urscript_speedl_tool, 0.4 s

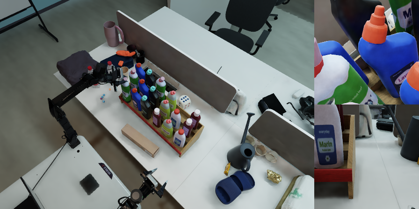R 28 1190 262, 73 3 68, 68 -2 -73, 88. L -200 1029 835, 84 44 30, 14 36 -92, 28. Camera 1364, 0 85 53, 100 -1 0

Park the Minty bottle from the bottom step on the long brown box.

speedl(in_tool([0.000, 0.000, 0.000, 0.00, 0.00, 0.00]), a=5) # right
rq_move(0) # right
speedl(in_tool([0.001, 0.002, 0.000, 0.00, 0.00, -0.01]), a=5) # left
rq_move(255) # left
